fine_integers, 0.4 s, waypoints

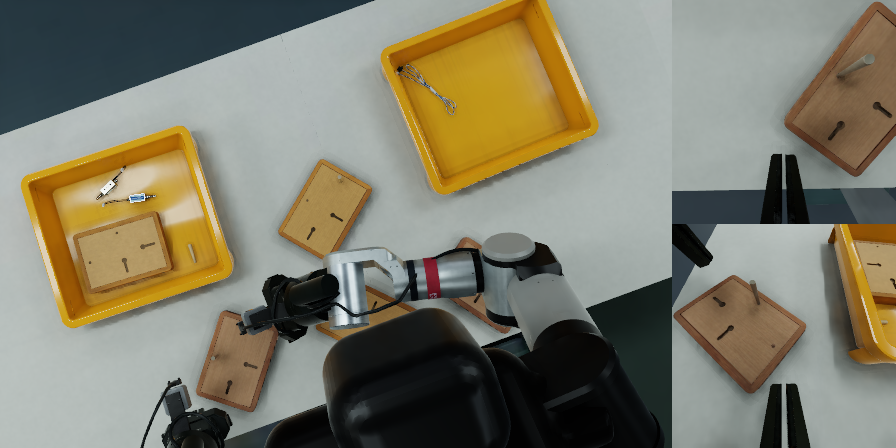R 198 161 47, -1 62 -78, 100 1 -1, 0. L 61 353 47, 30 1 -96, 1 -100 0, 0. Camera 253 -4 1294, 5 -1 -100, -34 -94 -1
19758,16115,4745,-18189,-18379,-6322,0,6130,35252,4668,-31016,-71,-4702,0

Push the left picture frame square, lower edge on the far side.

19743,16016,2646,-18351,-18385,-6377,0,6262,34880,2786,-30991,-173,-5090,0
